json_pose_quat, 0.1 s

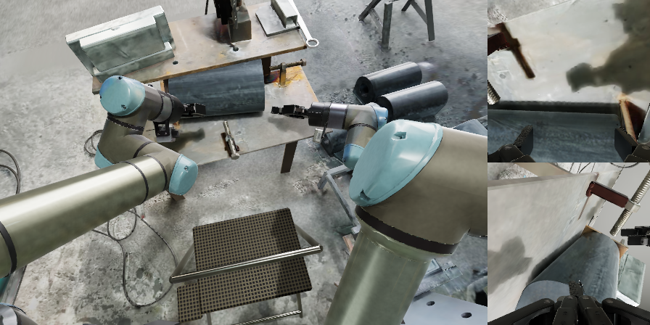R 732 -76 72, 23 95 -19, -47 28 84, 0. L 667 194 114, 51 -12 -85, -4 99 -16, 87. Camera 206 -56 730, 44 9 -89, 9 -99 -5
{"right": {"position": [0.732, -0.076, 0.072], "rotation": [0.244, -0.121, 0.763, 0.586], "gripper": 0.000}, "left": {"position": [0.667, 0.194, 0.114], "rotation": [0.265, -0.042, 0.961, -0.072], "gripper": 0.087}}

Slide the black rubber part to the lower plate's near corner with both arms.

{"right": {"position": [0.725, -0.074, 0.065], "rotation": [0.248, -0.124, 0.763, 0.584]}, "left": {"position": [0.667, 0.194, 0.113], "rotation": [0.264, -0.042, 0.961, -0.072], "gripper": 0.088}}
